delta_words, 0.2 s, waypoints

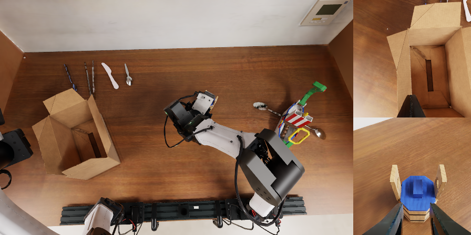R 116 693 330, 46 48 75, 85 0 -52, 26. L -392 468 120, -24 82 52, 91 0 42, 0. Camera 793, 0 93 36, 100 0 0

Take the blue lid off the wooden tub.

R right 6 down 8 away 6 cw 1 close 1 L up 1 tipright 1
